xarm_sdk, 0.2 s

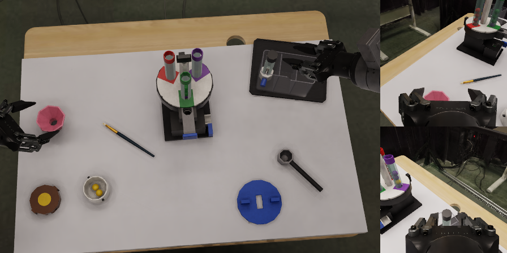R 652 -210 175, 53 55 -65, 72 -70 0, 36. L 563 335 119, 47 -59 -66, -79 -61 -1, 85. Camera 175 44 1147, 32 -2 -95, -7 -100 0
right.set_servo_cartesian([651.8, -209.8, 174.7, -179.6, -49.7, 45.6])
right.set_gripper_position(300)
left.set_servo_cartesian([562.9, 334.6, 119.3, -179.0, -48.9, -53.0])
left.set_gripper_position(704)

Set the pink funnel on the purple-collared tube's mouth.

right.set_servo_cartesian([651.8, -209.9, 174.9, -179.6, -49.8, 45.6])
right.set_gripper_position(301)
left.set_servo_cartesian([561.8, 351.2, 111.3, -179.2, -47.5, -53.8])
left.set_gripper_position(709)
